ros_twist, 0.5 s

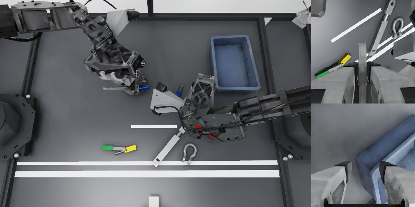R 92 -147 78, 60 -27 -75, 74 -16 65, 33. L 77 60 176, -36 -37 -86, -31 -82 48, 10. Camera -130 -14 704, 29 1 -96, 0 -100 -1

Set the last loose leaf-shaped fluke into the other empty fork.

right_twist: {linear: {x: -0.006, y: 0.010, z: 0.003}, angular: {x: 0.38, y: -0.35, z: -0.44}}
right_gripper: {position: 0.034}
left_twist: {linear: {x: 0.074, y: 0.024, z: 0.051}, angular: {x: 0.37, y: 0.45, z: 0.29}}
left_gripper: {position: 0.000}
